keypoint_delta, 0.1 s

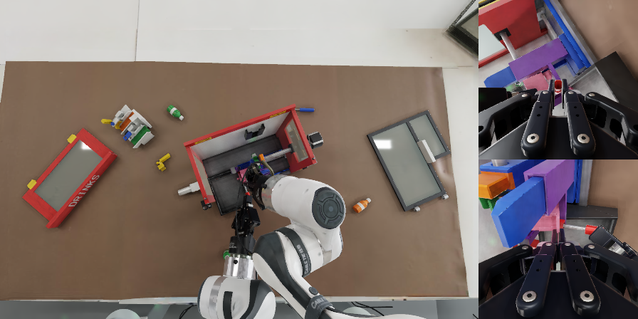R 41 772 42, -35 92 19, 31 31 -90, 3. L 41 813 -6, 12 28 95, -46 87 -19, 12. Camera 890, 2 99 14, 100 -2 0

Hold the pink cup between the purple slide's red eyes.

R500500500501502495499499504 L498502513503490503493510498
